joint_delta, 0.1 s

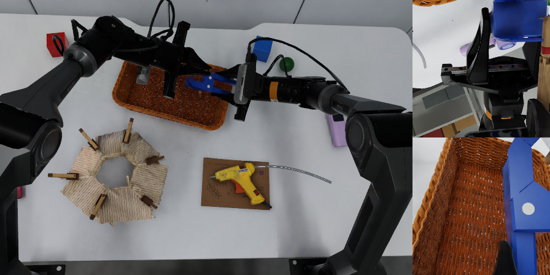R joints 3 124 -69 -89 -51 22, 445 -90 129, 34 83 -45, 93 -20 32, 45. L joints -22 128 -103 -63 60 -56, 430 -47 214, 0 -86 -52, 92 -21 34, 6. Camera 3 7 862, 38 -8 -92, -2 -100 7

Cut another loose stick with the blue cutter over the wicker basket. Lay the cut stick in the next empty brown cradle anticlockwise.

R500500500500500500498 L504518503499499508494
